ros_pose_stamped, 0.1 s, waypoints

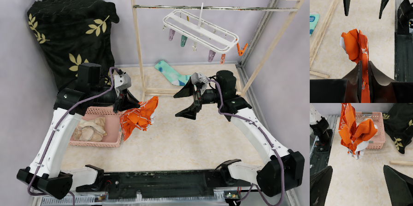R 231 -72 307, 1 100 -10, 100 -1 -3, 88. L 209 88 358, 12 -93 -34, -99 -13 0, 9. Camera -184 18 932, 56 0 -83, -3 -100 -2
right_pose: {position: {x: 0.2315, y: -0.0716, z: 0.3070}, orientation: {x: -0.533, y: -0.513, z: -0.472, w: 0.479}}
right_gripper: {position: 0.0882}
left_pose: {position: {x: 0.2093, y: 0.0883, z: 0.3576}, orientation: {x: 0.616, y: -0.541, z: 0.431, w: 0.378}}
left_gripper: {position: 0.0092}

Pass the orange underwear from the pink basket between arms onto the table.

right_pose: {position: {x: 0.2320, y: -0.0689, z: 0.3068}, orientation: {x: -0.536, y: -0.510, z: -0.474, w: 0.477}}
left_pose: {position: {x: 0.2107, y: 0.0888, z: 0.3560}, orientation: {x: 0.620, y: -0.539, z: 0.428, w: 0.377}}
left_gripper: {position: 0.0000}
